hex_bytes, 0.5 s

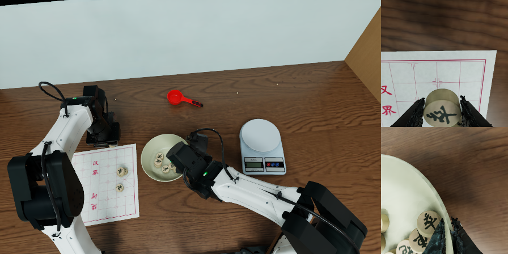R -17 712 298, -15 74 65, 97 24 -4, 8. L -296 730 356, -1 100 6, 99 0 13, 25. Camera 813, -2 87 50, 100 2 0

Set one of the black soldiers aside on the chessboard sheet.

800800800800800800FFF9DA71D98080D788803C24
